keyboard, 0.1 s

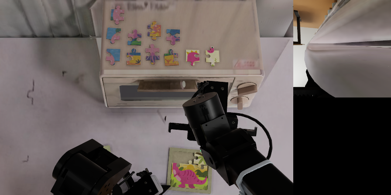R 135 940 366, 6 81 58, -100 1 10, 21. L 44 1100 257, 82 37 43, -46 -1 89, 0. Camera 1112, 0 91 41, 100 0 0

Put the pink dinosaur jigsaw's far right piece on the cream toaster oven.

R> a1 f14 s6 k1 x1
